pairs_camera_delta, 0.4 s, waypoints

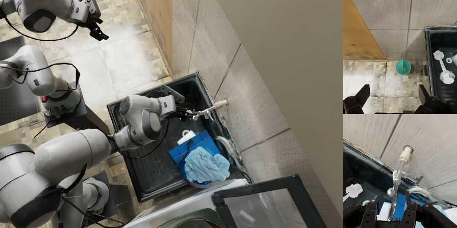R 76 -4 1050, 69 7 72, 61 48 -63, 44. L -304 -383 1044, 43 7 90, 37 89 -25, 88. Camera 2134, 0 -31 -95

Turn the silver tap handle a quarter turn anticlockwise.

R: position x=+23 y=-5 z=+19 rotation rx=+0.7 ry=+0.3 rz=-0.3 grip=-1
